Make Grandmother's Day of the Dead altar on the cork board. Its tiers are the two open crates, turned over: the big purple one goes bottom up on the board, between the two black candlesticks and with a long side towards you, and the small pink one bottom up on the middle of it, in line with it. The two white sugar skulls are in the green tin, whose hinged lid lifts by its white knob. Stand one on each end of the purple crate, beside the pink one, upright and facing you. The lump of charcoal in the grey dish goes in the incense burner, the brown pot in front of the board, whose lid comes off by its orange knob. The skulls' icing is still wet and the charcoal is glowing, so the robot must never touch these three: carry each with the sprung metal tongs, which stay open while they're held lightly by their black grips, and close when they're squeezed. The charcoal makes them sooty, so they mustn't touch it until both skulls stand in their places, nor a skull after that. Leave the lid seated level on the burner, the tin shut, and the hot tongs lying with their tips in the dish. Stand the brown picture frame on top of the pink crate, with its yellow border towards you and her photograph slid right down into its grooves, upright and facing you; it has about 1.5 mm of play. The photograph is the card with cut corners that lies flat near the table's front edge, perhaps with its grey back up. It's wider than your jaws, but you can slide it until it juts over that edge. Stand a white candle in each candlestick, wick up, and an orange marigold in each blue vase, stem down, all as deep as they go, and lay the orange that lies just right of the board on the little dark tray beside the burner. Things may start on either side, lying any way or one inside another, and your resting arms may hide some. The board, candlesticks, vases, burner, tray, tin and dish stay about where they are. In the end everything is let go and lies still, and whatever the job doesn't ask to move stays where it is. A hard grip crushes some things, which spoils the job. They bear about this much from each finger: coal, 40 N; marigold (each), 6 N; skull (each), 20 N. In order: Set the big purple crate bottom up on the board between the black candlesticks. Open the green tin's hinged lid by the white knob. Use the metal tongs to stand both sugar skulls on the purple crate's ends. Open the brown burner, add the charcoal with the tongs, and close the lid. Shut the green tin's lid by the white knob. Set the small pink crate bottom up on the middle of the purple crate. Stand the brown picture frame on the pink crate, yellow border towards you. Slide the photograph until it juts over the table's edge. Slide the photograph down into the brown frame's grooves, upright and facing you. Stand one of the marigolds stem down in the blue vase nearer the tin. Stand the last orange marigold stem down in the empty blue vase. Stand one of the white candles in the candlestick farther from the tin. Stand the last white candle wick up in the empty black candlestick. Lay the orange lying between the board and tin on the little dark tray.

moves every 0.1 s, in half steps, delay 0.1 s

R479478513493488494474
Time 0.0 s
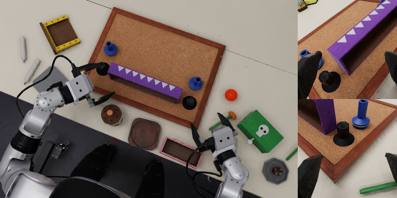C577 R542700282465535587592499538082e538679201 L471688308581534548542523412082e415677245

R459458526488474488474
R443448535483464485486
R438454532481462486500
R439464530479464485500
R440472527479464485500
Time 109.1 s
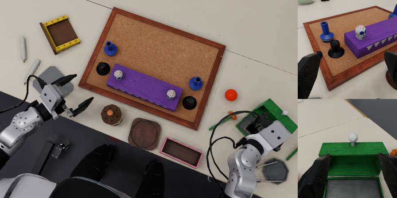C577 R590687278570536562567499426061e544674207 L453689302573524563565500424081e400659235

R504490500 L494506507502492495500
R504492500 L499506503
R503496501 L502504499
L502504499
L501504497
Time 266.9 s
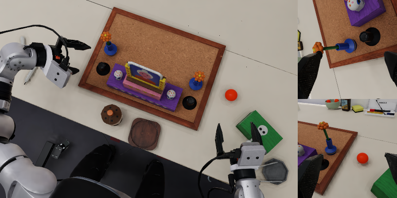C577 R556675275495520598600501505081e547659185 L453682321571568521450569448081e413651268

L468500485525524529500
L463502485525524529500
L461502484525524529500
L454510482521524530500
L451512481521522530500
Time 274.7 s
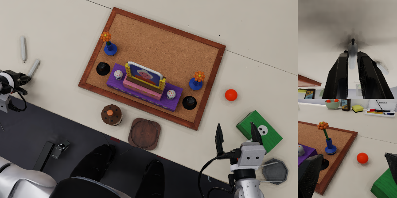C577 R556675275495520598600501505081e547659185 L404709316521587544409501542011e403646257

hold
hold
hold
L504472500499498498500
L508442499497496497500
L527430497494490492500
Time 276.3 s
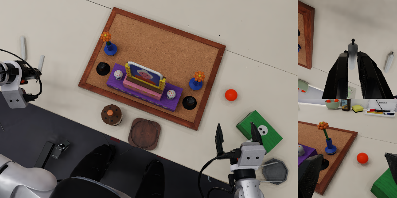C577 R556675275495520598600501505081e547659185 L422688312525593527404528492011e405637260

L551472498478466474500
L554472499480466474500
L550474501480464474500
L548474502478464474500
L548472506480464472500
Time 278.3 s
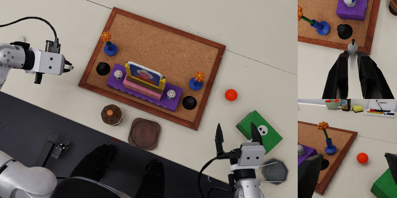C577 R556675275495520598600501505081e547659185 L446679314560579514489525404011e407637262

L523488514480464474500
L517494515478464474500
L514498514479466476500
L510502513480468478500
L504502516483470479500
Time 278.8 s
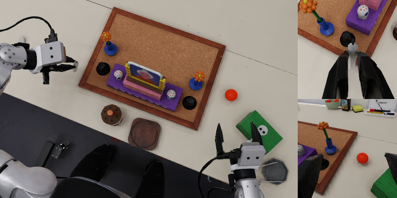C577 R556675275495520598600501505081e547659185 L448680316567572519517509402011e407638262

L504502514486474482500
L504498509491484489500
L506494504497494493500
L505492502
L507490501
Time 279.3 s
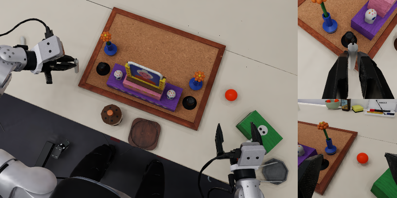C577 R556675275495520598600501505081e547659185 L448681317569569522530500405011e407640263

L507490501
L505492502
L504494500
L503498501
hold
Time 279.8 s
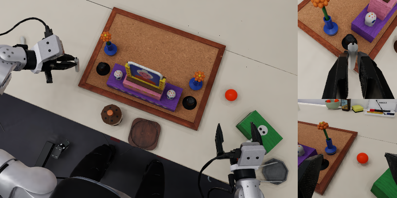C577 R556675275495520598600501505081e547659185 L448680318571567523531500405011e407640263

hold
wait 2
L525500509
L546502516
L539500516
L531504513503500501500
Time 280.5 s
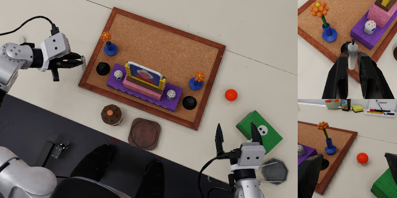C577 R556675275495520598600501505081e547659185 L454680319572566522531498405011e409642265

L531502513
L534498514
L528498514
L517498510
L515500509
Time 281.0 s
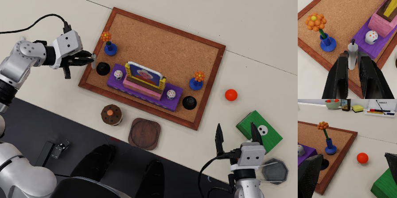C577 R556675275495520598600501505081e547659185 L461682321572565522531498405011e412644269

L514500507
L516500508
L516500508
L519498509
L515498509
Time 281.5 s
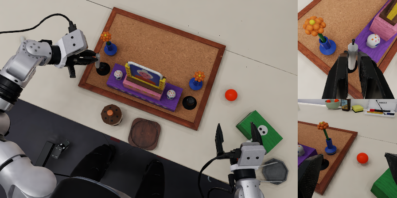C577 R556675275495520598600501505081e547659185 L463683322572566522531497405011e414645270

L509496507
L506494504
L506492504
L506492504
L505496502
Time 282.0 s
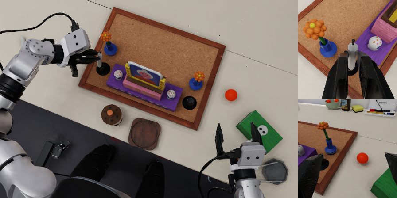C577 R556675275495520598600501505081e547659185 L464683323572566523531498405011e415646271

hold
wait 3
L502504499
L503510501502500499500
L504514500
L502520499
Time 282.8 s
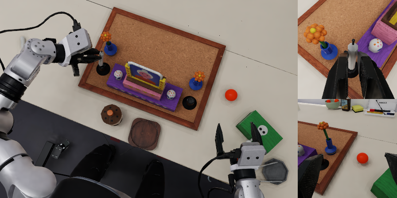C577 R556675275495520598600501505081e547659185 L465683323572565523530500405011e415646271

L495528498501498491500
L490530496503498486500
L490520498503498486500
L484524498499496487500
L481528495498496486500
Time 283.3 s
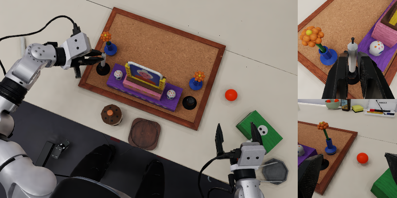C577 R556675275495520598600501505081e547659185 L466684323578558525528503404012e414649269

L477530492498496484500
L475532493498494486500
L477532492496494491500
L480532493492494497500
L482532494490494502500
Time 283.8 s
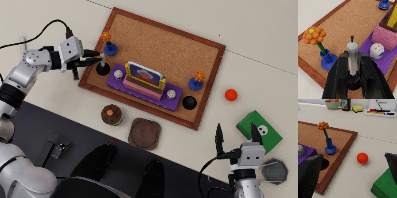C577 R556675275495520598600501505081e547659185 L466685323585545527528504404012e413653267

L482532494489494505500
L482532492490494506500
L482532492490494506500
L484532494490496506500
L484532494490496506500
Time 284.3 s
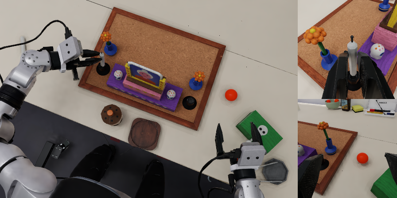C577 R556675275495520598600501505081e547659185 L465685323586543527528504404012e413653267

L484532494490496506500
L484532494488494507500
L484532494488494507500
L484532494490494506500
L484532494490496508500
L484530494490496508500
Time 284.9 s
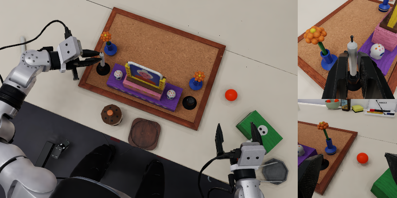C577 R556675275495520598600501505081e547659185 L465685323586543527528504404012e413653267

L484532492490496508500
L484532494490496508500
L487520495492496506500
L490510496493498505500
L491500495493498505500
L493488494495498504500
L496476486494498507500
L500466480495500509500
L507458469496502510500
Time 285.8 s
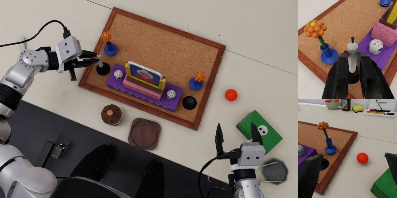C577 R556675275495520598600501505081e547659185 L463684322583549527530502405011e411650266

L506460463494500516500
L509476464495500513500
L509490470496500510500
L509498479496500506500
L502502484496500506500
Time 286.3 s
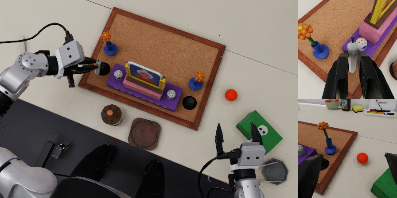C577 R556675275495520598600501505081e547659185 L464680315576560525530501405011e408643264

L502504484496500506500
L501502487498498505500
L500504485496498506500
L499504487496500506500
L499504492
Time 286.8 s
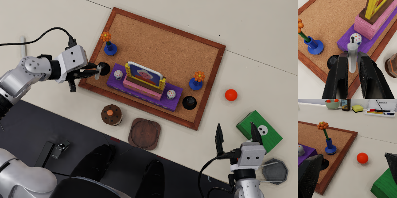C577 R556675275495520598600501505081e547659185 L464682312573564524531500405011e408642263

hold
L503492501
L503492501
L503492501
L501492502
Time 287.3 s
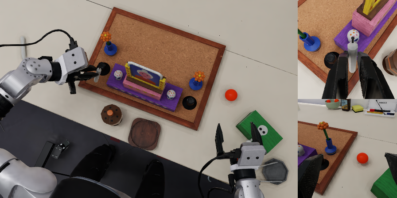C577 R556675275495520598600501505081e547659185 L464683311571566523531499405011e407642263

L501492502
L503494501
L503496501
L503496501
hold
hold
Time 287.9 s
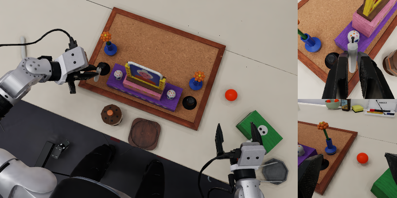C577 R556675275495520598600501505081e547659185 L464682311572566523531500405011e408642263

hold
hold
L501500519503500497500
L503500533504500494500
L498500536505498496500
L493508529504498498500
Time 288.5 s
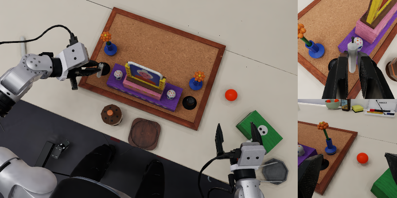C577 R556675275495520598600501505081e547659185 L465680315574562524531500405011e409643265

L496508526504500498500
L497508525
L497508523502500499500
L496508512
L498508512
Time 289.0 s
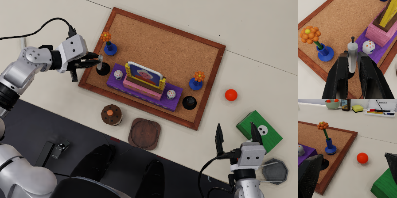C577 R556675275495520598600501505081e547659185 L465681320576559526531501405011e411646267

L498510512502502499500
L498512516
L497512514
L497510508
L498508501
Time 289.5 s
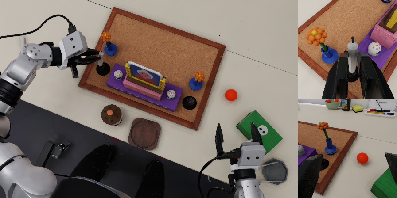C577 R556675275495520598600501505081e547659185 L465682323577558526531502405011e413648269

L499508498
L499506498
L499506498
L499506498
hold
hold
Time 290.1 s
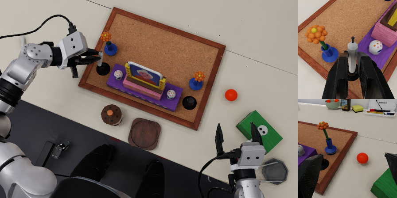C577 R556675275495520598600501505081e547659185 L465683323577559526530502405011e413648269

hold
L500506500
L500512500
L500516500501500497500
L500520500
L495526498501500491500
L492526497501500487500
L490520498502498488500
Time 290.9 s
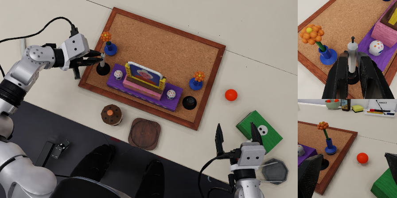C577 R556675275495520598600501505081e547659185 L465687323580555526530502405011e413651268

L491508499505498485500
L488508498506498482500
L488510496504498479500
L488508496506498478500
L488506498504498483500
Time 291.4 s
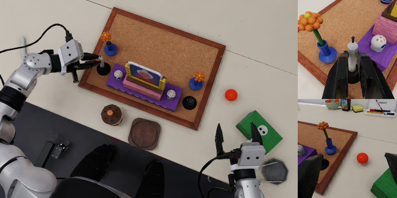C577 R556675275495520598600501505081e547659185 L464689322585546528530503405011e413655266

L491502499502498490500
L493500499
L495502498
L497504497
L497504497
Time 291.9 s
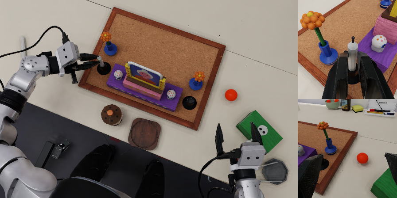C577 R556675275495520598600501505081e547659185 L463689323587540529530504405011e413657265

L497504497
hold
hold
hold
L498500501500500500540
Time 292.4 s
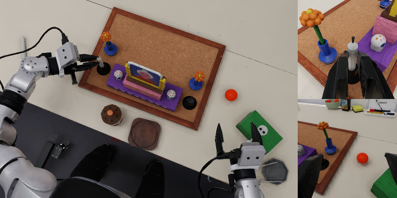C577 R556675275495520598600501505081e547659185 L463689322587540529531502405011e412657265

L498500501500500500540
L498500501500500500540
L498500501500500500538
L500500500500500500526
L500500500500500500511
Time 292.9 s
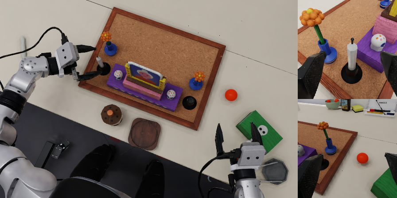C577 R556675275495520598600501505081e547659185 L463689322587540529531502405080e412657265

hold
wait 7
L475482493
L451466486
L439466484496492502500
L446470490496484500500
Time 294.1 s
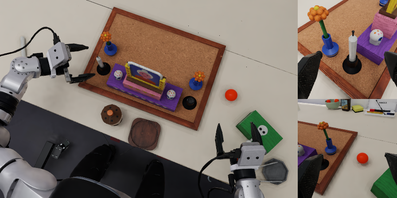C577 R556675275495520598600501505081e547659185 L456687321586542530532502405081e409654263

L448486496492474501500
L447494503490468502500
L447506507488462503500
L444512510489458505500
L444516510489456505500
